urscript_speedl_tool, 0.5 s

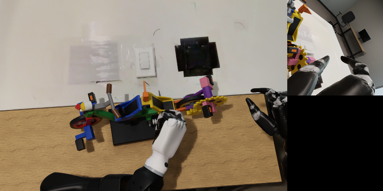R 252 792 301, -76 15 64, 28 -80 53, 19, tips 15 90 168, 14 127 188, 6 91 124, -8 97 116, -31 110 118. L 58 912 300, -22 38 90, 75 -52 41, 0, tips -10 105 160, -12 135 166, -3 110 116, 11 112 111, 35 114 109. Camera 1118, 0 94 35, 100 0 0

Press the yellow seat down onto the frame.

speedl(in_tool([0.000, 0.000, 0.000, 0.00, 0.00, 0.00]), a=5) # right
rq_move(193) # right
set_thumb([0.000, 0.000, 0.000]) # right
set_index([0.000, 0.000, 0.000]) # right
set_middle([0.000, 0.000, 0.000]) # right
set_ring([0.000, 0.000, 0.000]) # right
set_little([0.000, 0.000, 0.000]) # right
speedl(in_tool([0.021, 0.009, 0.020, 0.23, -0.19, -0.47]), a=5) # left
rq_move(255) # left
set_thumb([0.000, 0.000, 0.000]) # left
set_index([0.000, 0.000, 0.000]) # left
set_middle([0.000, 0.000, 0.000]) # left
set_ring([0.000, 0.000, 0.000]) # left
set_little([0.000, 0.000, 0.000]) # left
